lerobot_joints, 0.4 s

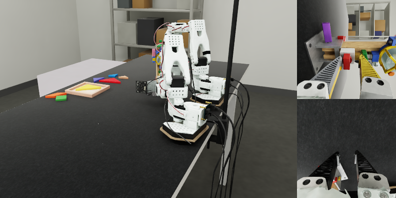R joints 41 21 -15 84 -119, 162 -275 75, 1 1 -100, -96 -28 -1, 17. L joints 51 42 51 -88 1, 150 -120 69, 54 -84 -7, 0 -8 100, 22. Camera -224 738 340, 42 -84 -35, -89 -45 0
{"right_j1.pos": 41.1, "right_j2.pos": 21.2, "right_j3.pos": -15.1, "right_j4.pos": 84.2, "right_j5.pos": -119.0, "right_grip.pos": 16, "left_j1.pos": 51.4, "left_j2.pos": 41.6, "left_j3.pos": 50.5, "left_j4.pos": -87.9, "left_j5.pos": 0.9, "left_grip.pos": 20}

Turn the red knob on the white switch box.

{"right_j1.pos": 41.1, "right_j2.pos": 21.2, "right_j3.pos": -15.1, "right_j4.pos": 84.2, "right_j5.pos": -119.0, "right_grip.pos": 15, "left_j1.pos": 51.3, "left_j2.pos": 40.9, "left_j3.pos": 51.3, "left_j4.pos": -87.2, "left_j5.pos": 3.4, "left_grip.pos": 5}
